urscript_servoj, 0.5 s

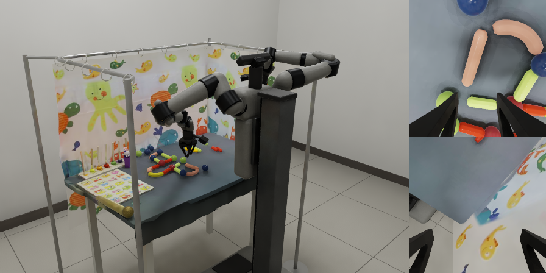R joints -134 100 -100 -141 68 80 -31, 198 -251 360, 29 1 -96, 62 -76 18, 89. L joints -44 59 -67 -125 -39 -6 -75, 334 107 83, -1 0 -100, -45 89 0, 40. Camera -1063 1170 821, 72 -60 -34, -64 -77 0
servoj([-2.3435, 1.7380, -1.7403, -2.4686, 1.1791, 1.3980, -0.5402]) # right
rq_move(2) # right
servoj([-0.7743, 1.0360, -1.1612, -2.1753, -0.6795, -0.0994, -1.3037]) # left
rq_move(143) # left

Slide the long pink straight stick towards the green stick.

servoj([-0.7722, 0.9630, -1.1847, -2.0916, -0.7898, -0.3571, -1.2597]) # left
rq_move(144) # left
